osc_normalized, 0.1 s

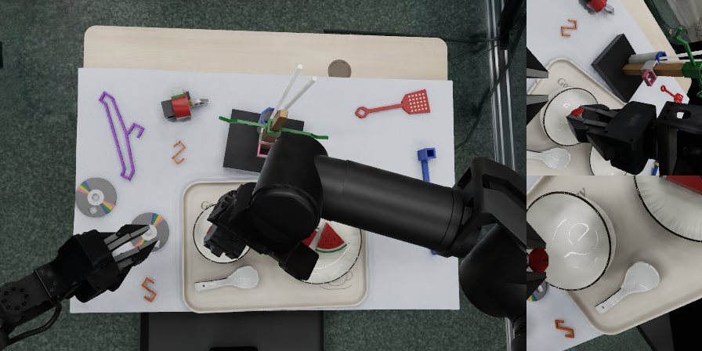R 237 38 113, -16 29 -94, -83 48 29, 22. L 234 152 191, 33 -60 -73, -83 -55 8, 16. Camera 298 16 867, 6 -8 -100, 1 -100 8

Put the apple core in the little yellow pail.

[0.005, 0.016, 0.004, 0.016, 0.084, -0.162, 1.00, -0.008, 0.002, -0.005, 0.001, 0.007, 0.002, 0.70]
